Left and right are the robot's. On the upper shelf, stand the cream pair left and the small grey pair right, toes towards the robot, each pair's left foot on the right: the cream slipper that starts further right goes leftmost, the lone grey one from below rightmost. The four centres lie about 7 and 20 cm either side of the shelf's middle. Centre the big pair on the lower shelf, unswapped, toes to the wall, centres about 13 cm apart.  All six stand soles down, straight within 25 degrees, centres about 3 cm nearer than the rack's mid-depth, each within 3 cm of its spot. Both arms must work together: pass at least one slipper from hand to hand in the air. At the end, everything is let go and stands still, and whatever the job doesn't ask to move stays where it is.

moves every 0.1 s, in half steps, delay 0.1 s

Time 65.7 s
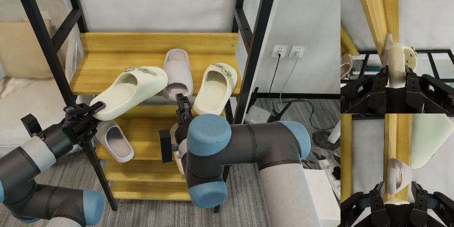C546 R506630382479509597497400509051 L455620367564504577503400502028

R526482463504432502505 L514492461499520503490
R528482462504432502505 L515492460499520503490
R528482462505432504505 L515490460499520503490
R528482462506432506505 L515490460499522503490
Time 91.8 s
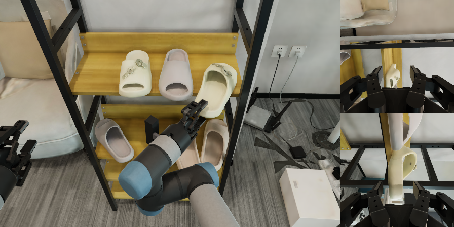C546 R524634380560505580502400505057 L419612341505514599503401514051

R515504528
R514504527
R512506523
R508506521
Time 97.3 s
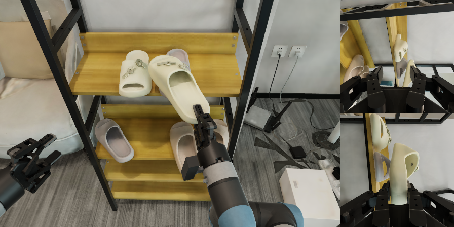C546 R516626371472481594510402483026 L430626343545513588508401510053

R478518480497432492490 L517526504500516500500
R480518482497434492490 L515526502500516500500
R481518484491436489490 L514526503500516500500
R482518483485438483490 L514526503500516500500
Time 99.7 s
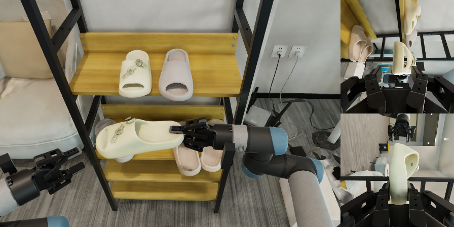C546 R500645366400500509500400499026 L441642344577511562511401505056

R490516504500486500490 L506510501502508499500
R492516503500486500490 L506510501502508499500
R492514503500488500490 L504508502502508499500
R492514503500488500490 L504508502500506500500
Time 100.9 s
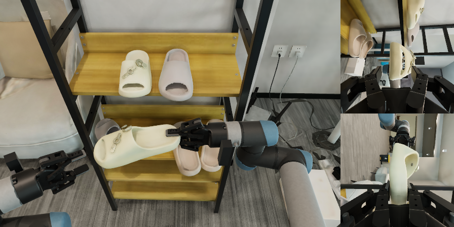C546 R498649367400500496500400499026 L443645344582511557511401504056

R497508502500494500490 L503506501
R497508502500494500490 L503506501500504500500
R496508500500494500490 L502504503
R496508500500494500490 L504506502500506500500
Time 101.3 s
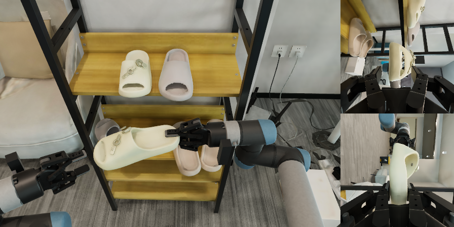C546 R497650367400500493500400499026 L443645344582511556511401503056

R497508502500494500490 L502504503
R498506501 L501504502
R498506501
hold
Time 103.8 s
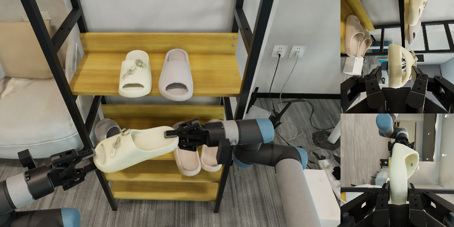C546 R496651367400500490500400499026 L448648348584509553510400501056

L509502506
L509502506
L509502506502500499500
L509502506
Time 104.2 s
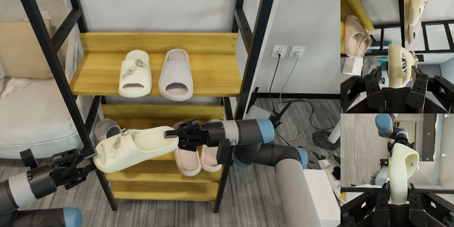C546 R496651367400500490500400499026 L449648348584508553509400501056

L508502505
L509502504
L509502504
L509502504
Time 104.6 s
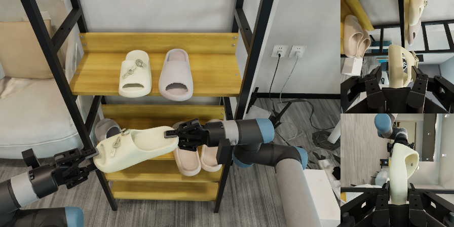C546 R496651367400500490500400499026 L450648349584508553509400500056

L508502505502498499500
L508502505
L505502504502498499460
L504502502500500500460
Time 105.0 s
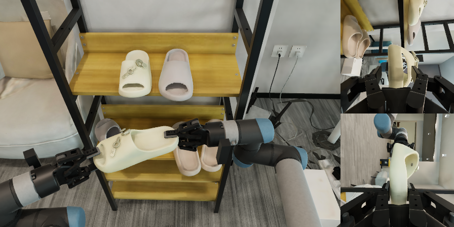C546 R496651367400500490500400499026 L450648349584507554509400500056

L503504501500500500460
L503504501
L503502501500500500460
L503502501500500500469
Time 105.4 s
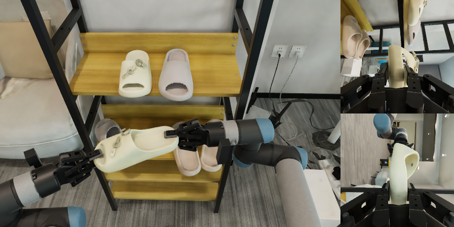C546 R496651367400500490500400499026 L451649349584507554509400499029

L502502499500500500472
L502500499500500500472
L502500499500500500472
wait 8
R500500500500500500524
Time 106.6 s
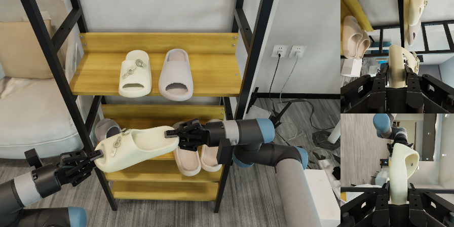C546 R497651367400500491500400499026 L451649350584507554509400499028

R500500500500500500524
R500500500500500500524
R499500498500500500524
R497500499500500500524
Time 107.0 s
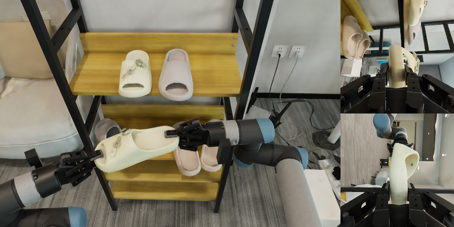C546 R497651367400500491500400499034 L451649350584507554509400499027

R498500501500500500509
R498500501
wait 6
R513500502 L486500500
R524500501 L475500497
R537502503 L463500497
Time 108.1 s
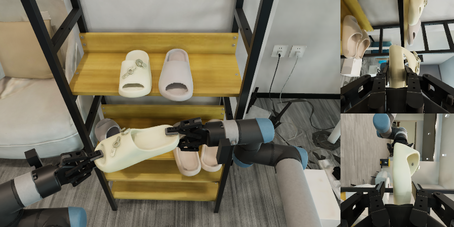C546 R497651367400500491500400499050 L451649349584507554509400499027

R545502505 L456500497
R548502506 L457502499
R539508506497502499500 L465492508501498494490
R529516505497506499500 L473482517504494491490
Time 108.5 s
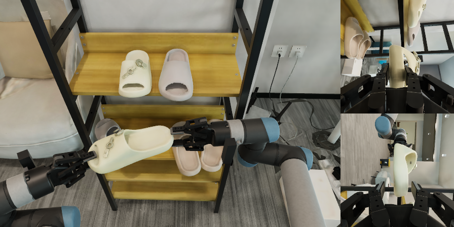C546 R501650367400500490500400499050 L446649349584507554509400499027

R520522506498510501500 L481472526504492488490
R515526505500512500500 L486466530505490485490
R512526504500514500500 L488462533507488484490
R511522503500514500500 L491466531507488484490
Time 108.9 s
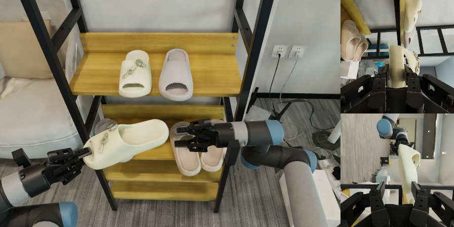C546 R503652368400500494500400499050 L443646351583502556504400498027

R510522501500514500500 L492466533507488484490
R510522501500514500500 L492466533507488484490
R508524502500514500500 L493464535508486483490
R508524502500514500500 L492462536508486483490
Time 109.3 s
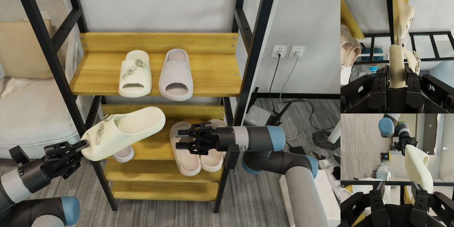C546 R504655369400500499500400499050 L442642354580496560498400496027

R508526502500514500500 L492460536508486483490
R508520502500512500500 L493468530506488487490
R508520502500512500500 L494470532506482487490
R508520502500512500500 L493472535508476486490
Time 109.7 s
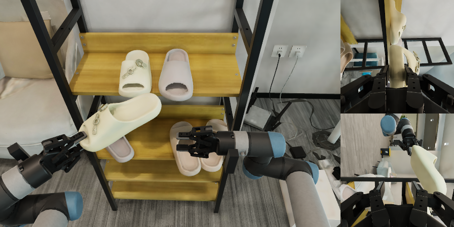C546 R505658369400500504500400499050 L441637357576489565491401492027

R510522501500514500500 L493472537508470486490
R510524501500514500500 L492470540509466485490
R510524501500516500500 L490468541511464484490
R510524501500516500500 L489468540511462484490
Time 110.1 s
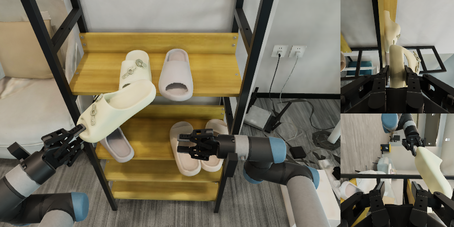C546 R505661369400500510500400499050 L440634362567482572487402488027

R508526502500516500500 L490470541509460488490
R508526502500516500500 L491474543505456490490
R508522502500514500500 L493480537503460493490
R508522502500514500500 L492482540501456494490
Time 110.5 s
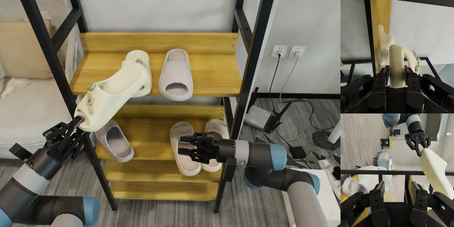C546 R506664370401500516500400499050 L439630367553476581484403482027

R510524501500514500500 L493484542500454496490
R510520501500512500500 L493488537499460498490
R510522501500512500500 L494488539499456498490
R510522501500510500500 L492488540497454499490
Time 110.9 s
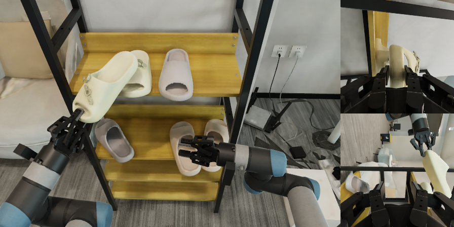C546 R507667370402500521500400499050 L438628372537475589485403479027

R507520500500508500500 L494490536497460499490
R508520502500516500500 L493490537497458499490
R508522502500522500500 L494490539497456499490
R508520502498524501500 L494488536499460498490
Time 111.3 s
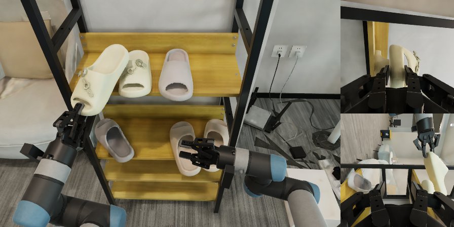C546 R507669370403500525500400499050 L437627376521476595489403478027

R508520502498520501500 L495492538493464500490
R508522502499514498500 L500496542488468503490
R510522501499508498500 L501502547482470504490
R509520499 L503504543483476506490
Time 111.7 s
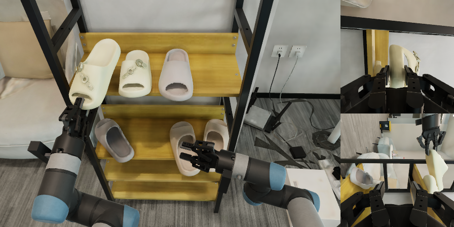C546 R508672371406500533500400500050 L437626381506479598492403479027

R509520499500506500500 L503506543480478505490
R507522500500508500500 L504506545478480506490
R507522500500512500500 L503506547478480506490
R508524502500512500500 L504508549478480506490
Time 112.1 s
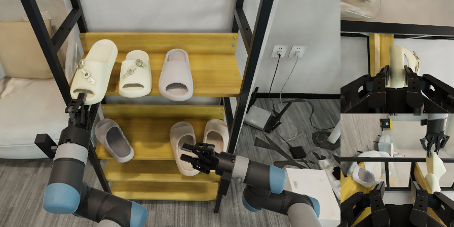C546 R509674371407500535499400500050 L437627386497487599496401487027

R509526504500514500500 L504508549480482505490
R509528504498514501500 L505510551480484505490
R511528503498514501500 L505510551480486503490
R511528503498514501500 L507512552480486503490
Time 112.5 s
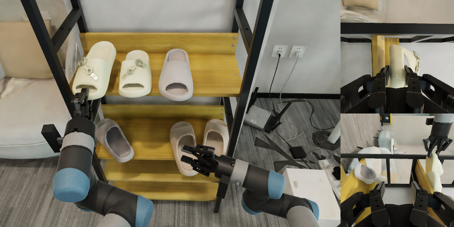C546 R509676371409500540499400499050 L437628391490496599499400495027

R511528503498514501500 L508512551480488503490
R508526502500512500500 L507510545482488502490
R508526502500512500500 L505518539488492503490
R508526502500512500500 L504526533491494501490
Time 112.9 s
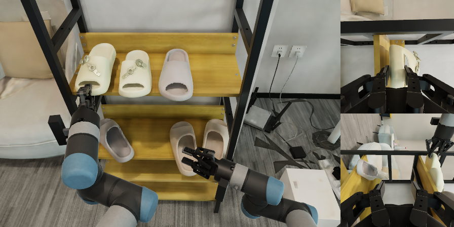C546 R510679372411500545499400500050 L437629397484503599500400503027

R508522502500510500500 L501528525
R507520500498508501500 L501528521
R506516501498506501500 L501526516
R506516501498506501500 L500518512500500500524
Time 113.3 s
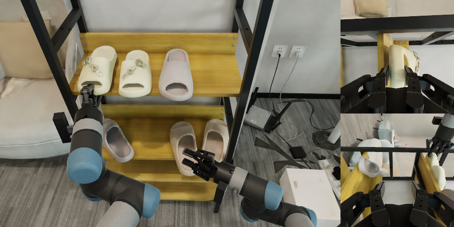C546 R511681372413500549499400499050 L438632400483506598500400506027

R506516501498508501500 L500512507500500500524
R506518501498508501500 L499508506500500500524
R506520501498508501500 L500506504500500500524
R506522501500508500500 L502506492500500500521
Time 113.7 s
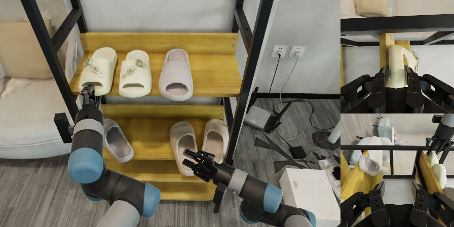C546 R511683372414500551500400499050 L438633401483506598500400506037

R506524501499510498500 L505504481500500500506
R506526501499510498500 L507504470
R506526501497512499500 L508500460
R506522501498510501500 L507498463
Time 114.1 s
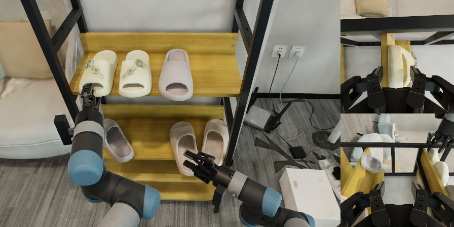C546 R512685373416500554499400500050 L438634399483506598500400506051

R504520500500510500500 L508496460
R504520500500510500500 L509496457
R504524500500510500500 L509496454
R506526501499510498500 L508496453
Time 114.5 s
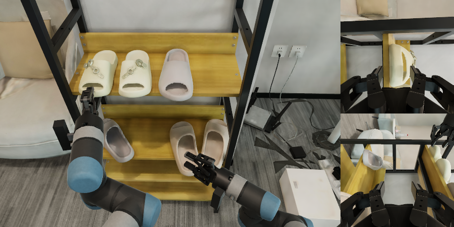C546 R512687373419500558499400500050 L439634394483506598500400506051

R504524500497510499500 L507496458
R504524500497510499500 L507508472500496500500
R504524500497510499500 L503520486499494498500
R504524500500510500500 L503532498499492498500
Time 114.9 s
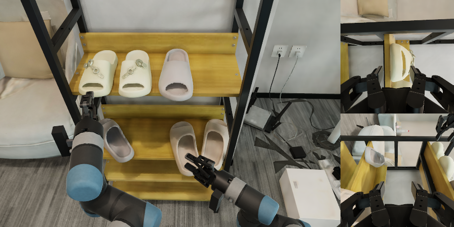C546 R513690373421501561499400500050 L440634390483506598500400506051

R504524500500510500500 L503540505498490497500
R504524500500512500500 L504544510498490497500
R504524500499510498500 L503546512498490497500
R506526501497512499500 L504546514495490496495
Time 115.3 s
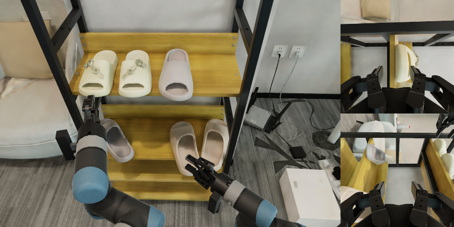C546 R514692373424501565499400500050 L440637390479507598499400507051

R506526501497510499500 L505548516495490496495
R506528501497512499500 L504548518493490497495
R506528501497512499500 L504550518493490497490
R504528500499512498500 L504552518493490497500
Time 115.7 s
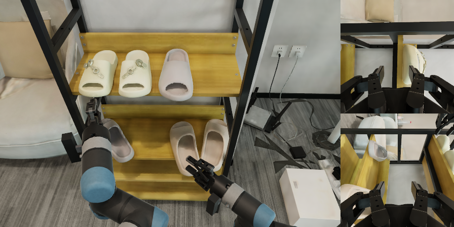C546 R514695374427502568498400501050 L440643391475509597497400508047

R504526500499510498500 L504548518493490497500
R504528500499510498506 L504548518493490497500
R504528500497510499506 L504548518493490497500
R506528501497510499506 L505546520493490497500
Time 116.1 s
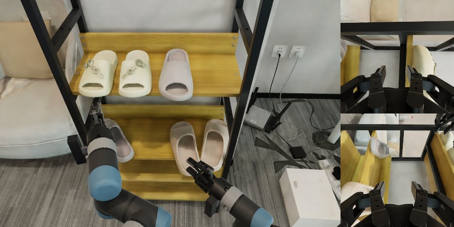C546 R515697374430503572498400501050 L440648393472512595495401511041

R506528501497512499506 L505546520493490497500
R506528501497512499500 L505546520493490497500
R506528501498510501500 L505544520493490497500
R504528500498510501500 L505544520493490497500
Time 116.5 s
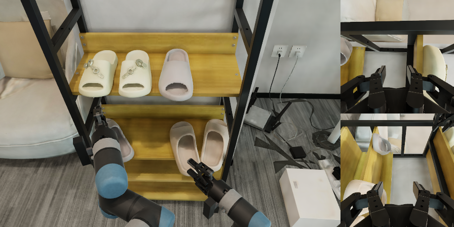C546 R516700374434503575497400502057 L440654396468515594493401513041

R504528500498510501500 L505544520493490497500
R504528500497510499500 L506544522493490497500
R504528500497512499500 L505544523492490495500
R506530501497512499500 L505546523492488495500
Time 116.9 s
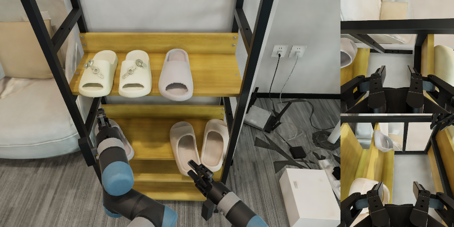C546 R516703375437503577498400503057 L441659398464518592491402516041

R506528501499510498500 L505542520492490495500
R506528501500510500500 L505542520493490497500
R504528500500510500500 L505542520493490497500
R506528499500510500500 L506544522493490497500
